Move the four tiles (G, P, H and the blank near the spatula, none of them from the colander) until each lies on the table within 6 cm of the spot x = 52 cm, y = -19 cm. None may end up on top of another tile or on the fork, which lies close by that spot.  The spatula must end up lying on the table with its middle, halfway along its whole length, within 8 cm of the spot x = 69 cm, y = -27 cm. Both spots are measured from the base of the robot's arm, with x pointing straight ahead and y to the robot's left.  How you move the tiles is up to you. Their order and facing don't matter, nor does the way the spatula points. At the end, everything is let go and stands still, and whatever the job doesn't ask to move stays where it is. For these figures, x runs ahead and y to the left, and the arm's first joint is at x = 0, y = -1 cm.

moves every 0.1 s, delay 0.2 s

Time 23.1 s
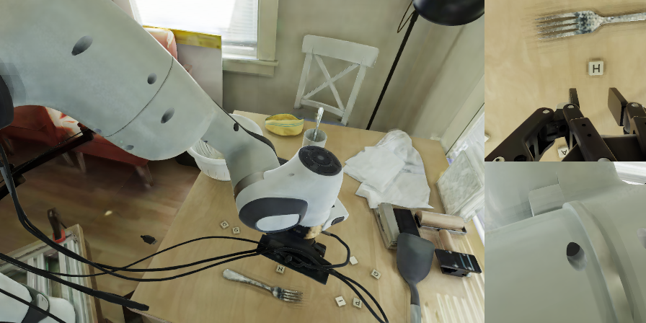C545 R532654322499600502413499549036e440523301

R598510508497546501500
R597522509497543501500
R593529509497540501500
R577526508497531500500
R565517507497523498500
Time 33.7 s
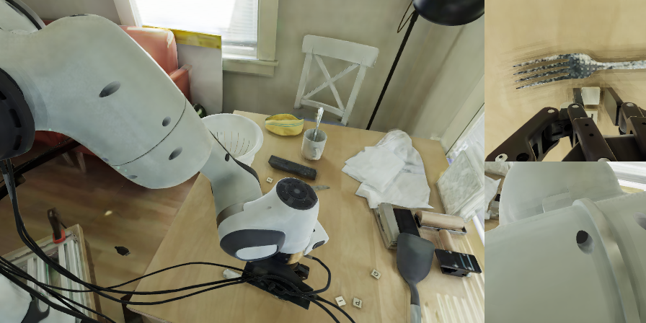C545 R520671315499600499408500539028e441522299

R503466501
R504446501
R514441501501503500507
R523444500502504501507
R545462499503507500505
R563480499503510500500
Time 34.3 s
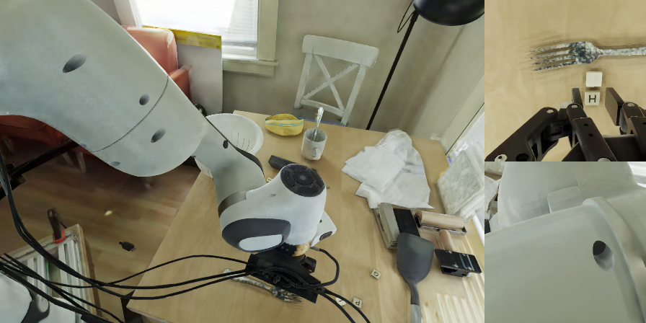C545 R525658315502600501408502540036e438520297

R581494500504513500500
R595504500505514500500
R603511502505515500500
R607515503506515500500
R600521504506514501500
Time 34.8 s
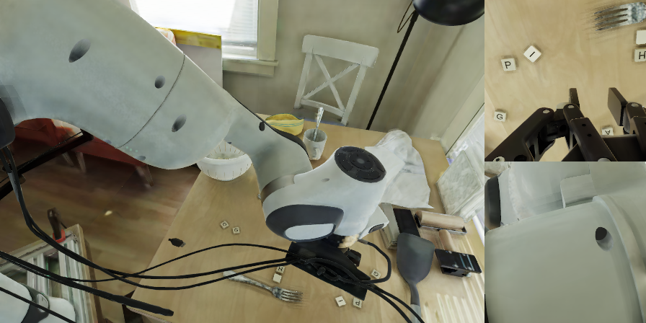C545 R551650315507600505414503551036e445527297

R592525505506512501500
R573524505505510501500
R558519506505508500500
R538510505504506500500
R523504504504504501500
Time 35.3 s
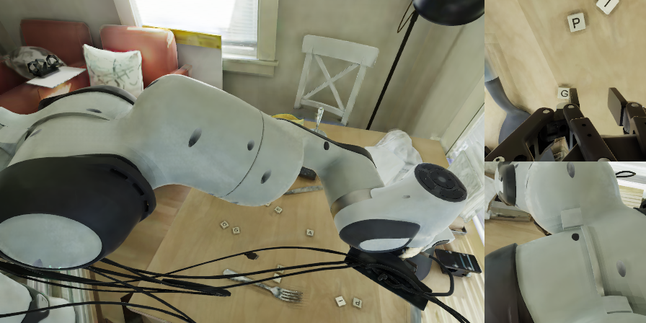C545 R579658316509599507421503561036e461550298

R513499502504503502500
R507496501504503502500
R505496500504503502500
R503496499503503502500
R502497499503502502500
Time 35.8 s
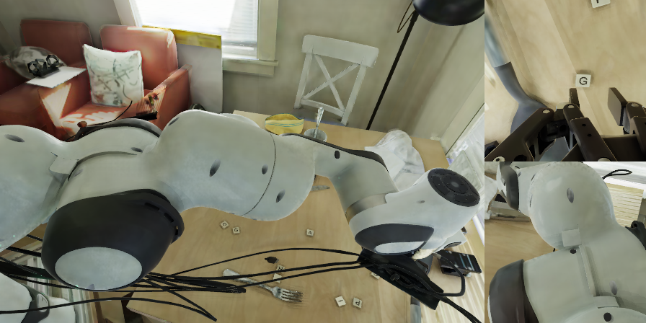C545 R584660317510599508422502562036e464560297

R502499499
hold
hold
R499501502
R499500502
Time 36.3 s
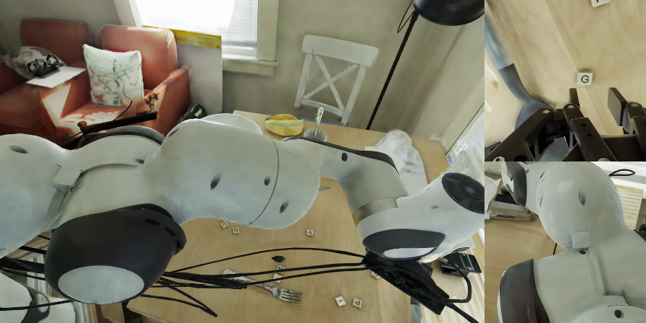C545 R585659316508599511423499564036e465561295

hold
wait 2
R502505501500502499500
R505511502500504498500
R506520503500504498500
R509526503500503498500
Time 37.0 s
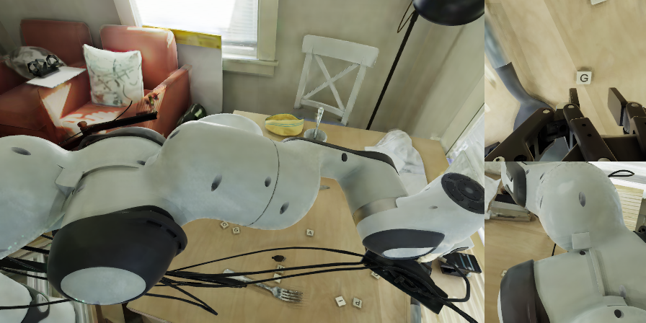C545 R585660317508599511424498565036e466563295

R510524502500502497500
R511522501500501497500
R511518500500501496500
R510514500500500496500
R510510500500500496500
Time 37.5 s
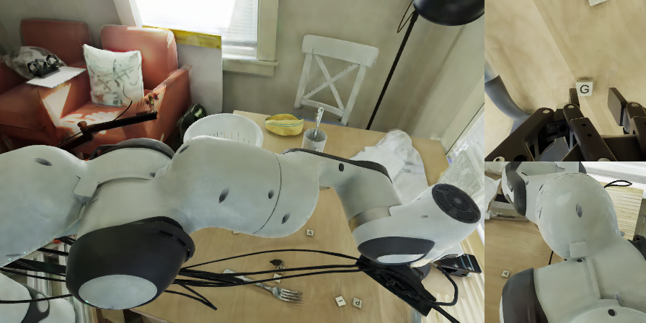C545 R585668318507599511425498567036e466568296

R509507499500500497500
R509506499501500497500
R508507499501501497500
R504508498
R501507497
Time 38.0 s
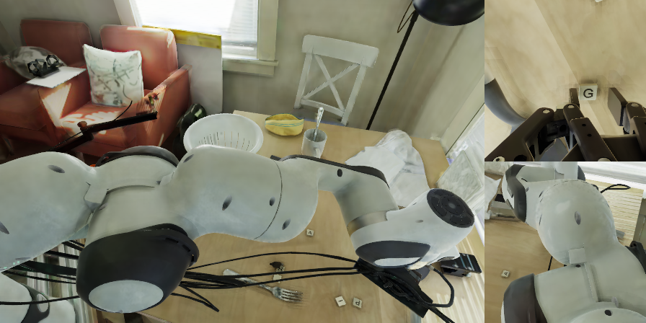C545 R586671318507599511425498567036e467571296

R500506497500500497500
R500504497
R500502497
R500501498
R500501498
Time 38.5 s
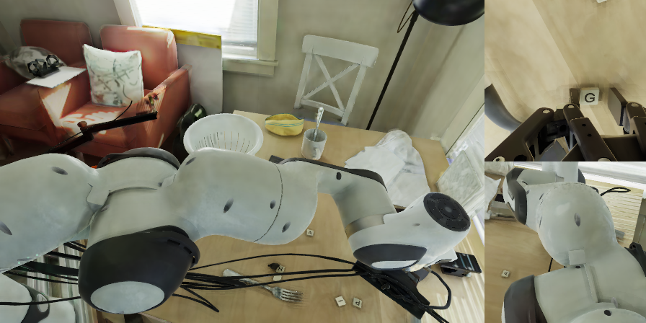C545 R586672318508599511426498567036e467571296

R500501498
R498501498
R496501499
R496501499
R496501499
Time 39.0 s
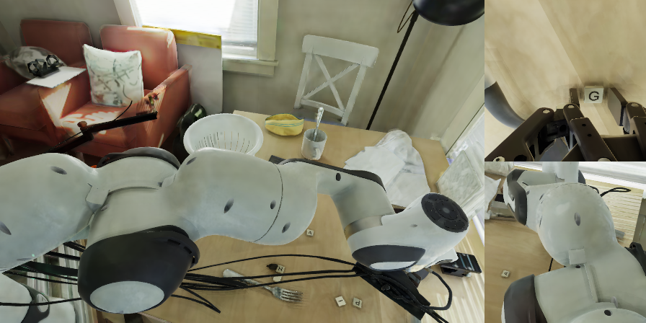C545 R587672318510599511426500567036e467571296

R496501499
R497501500
R498501500
hold
hold
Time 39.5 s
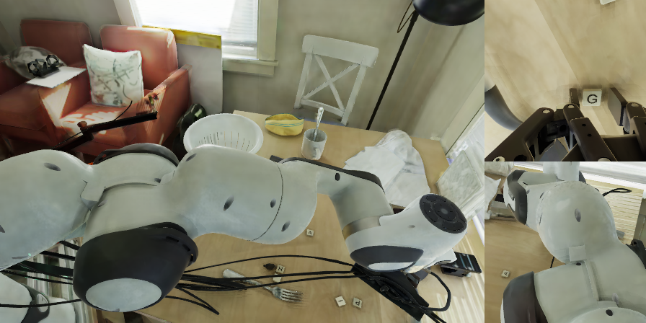C545 R586672317510599511426500567036e467569296

hold
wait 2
R500502501
R500502501500500500465
R500502501500500500465
R500502501500500500468
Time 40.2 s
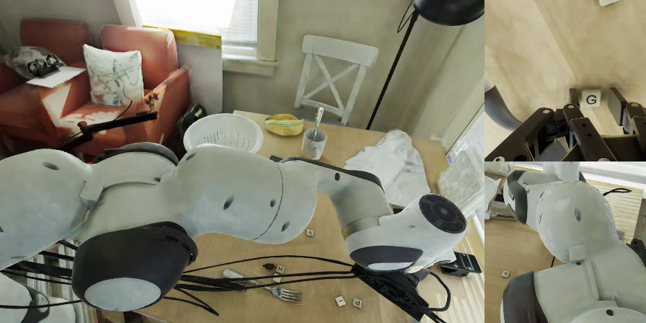C545 R586672317510599511425500567032e467569296

R500503500500500500478
R500495499500500500483
R500487499500500500483
R499465499500501500483
R497444499
R483438499500509500490
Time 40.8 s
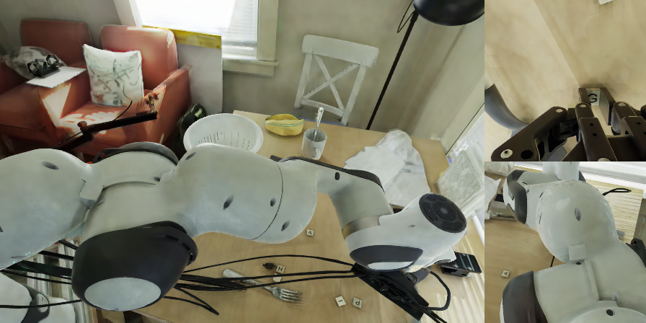C545 R586671318510599512425500567017e466566296

R467440498500517502490
R442457497499529502490
R447473495499526501490
R431485493498533501490
R415490491499542501490
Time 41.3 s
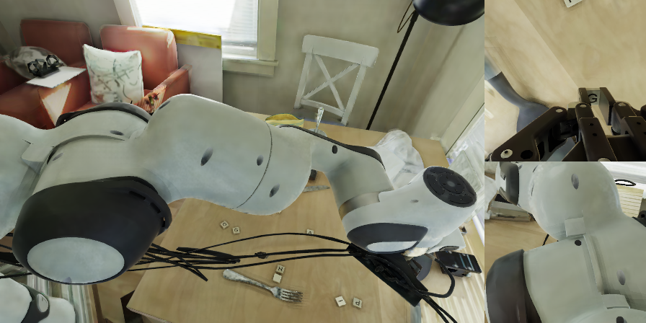C545 R579656319512599511439499579017e459549298

R401490490499551501490
R395487492499553500490
R393485493500553500490
R411494494500544499490
R429503494501536498490
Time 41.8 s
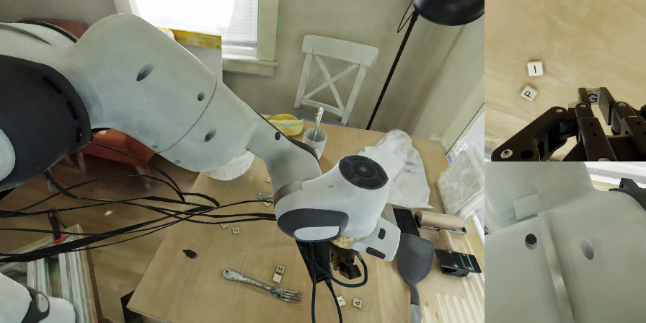C545 R548657317514599501491501600017e445529305

R455516494501523498490
R476527493500515498490
R493528494500509498490
R504527498500505497490
R510520502500503497490
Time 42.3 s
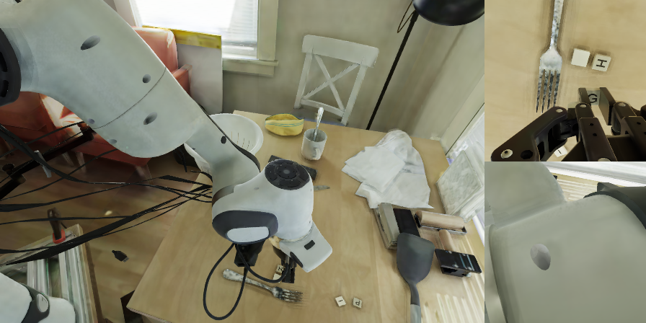C545 R527664315513599497520501598017e435521309

R513513503501503498490
R517507504501502498490
R521503504501502498490
R521501505501502498490
R520500505
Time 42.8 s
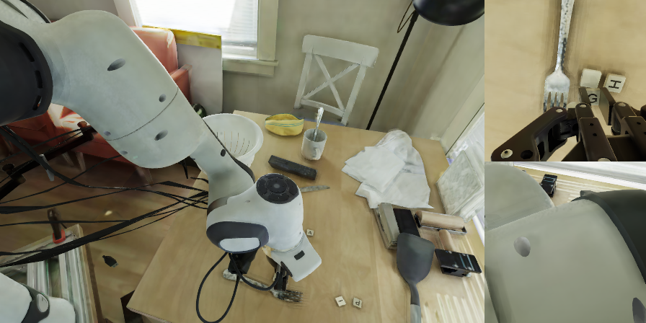C545 R525670314513599496521501598017e438524310

R518500505
R517500505
R517500505
R515500504
R510501502
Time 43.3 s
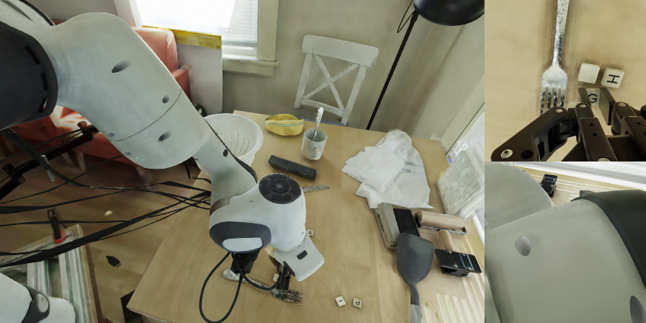C545 R528670315514599496522501598017e439525311

R505501501
hold
R498500500
R497499500
R497498500
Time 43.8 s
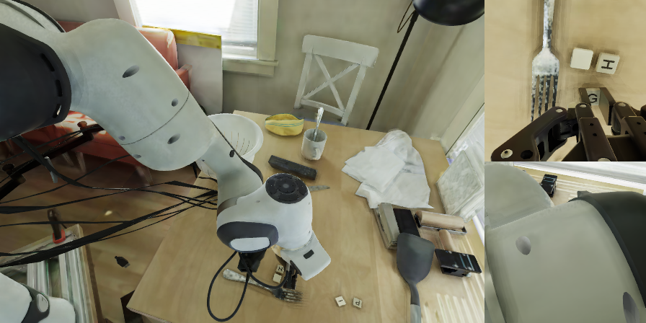C545 R531671316515599496523500597017e440526311

R497498500
R497498500
R497498500
R498498500
R498498500
R498498500
R499498500
R499500500
R499502500
R499502500500500500514
R499502500500500500511
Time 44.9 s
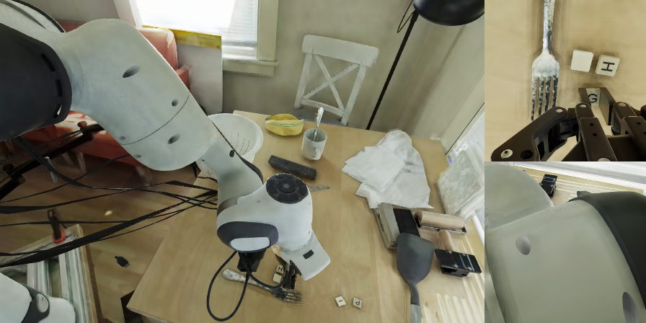C545 R531671316514599496523500597017e440526311

R499502500500500500511
R499502500
R499495500
R499488500
R500470500
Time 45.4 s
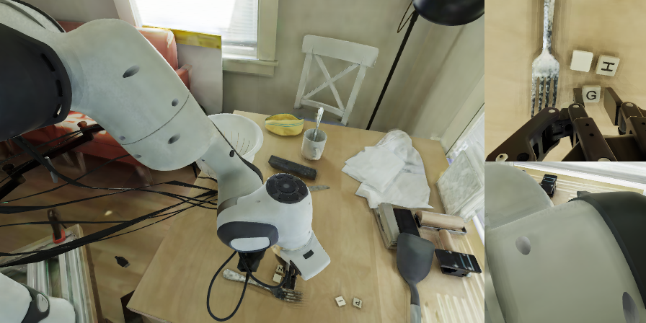C545 R531671316514599496523500597028e439525310

R500452499
R508446494500501501507
R515448490500502502508
R532465481500504504505
R548481474500506505500
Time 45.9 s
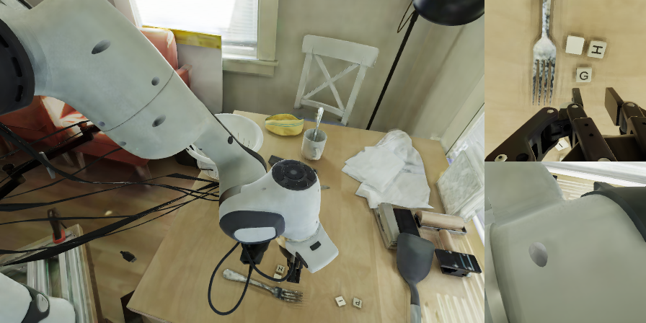C545 R533658316513599498524498597036e437522308

R567497467500507507500
R581510462500509508500
R583523466500508507500
R580533473500506507500
R563535484500504505500
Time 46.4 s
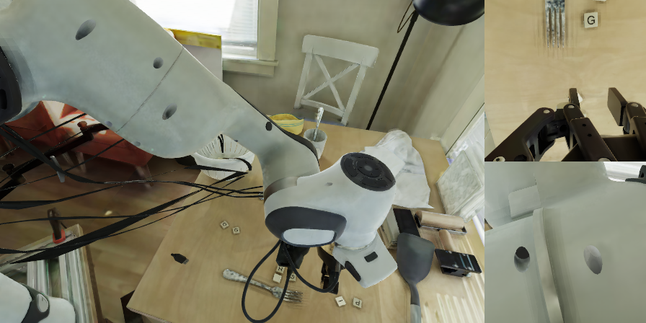C545 R552649304505600500535498594036e443527303

R550532493500502504500
R534523500
R523514503
R515508504
R510505504
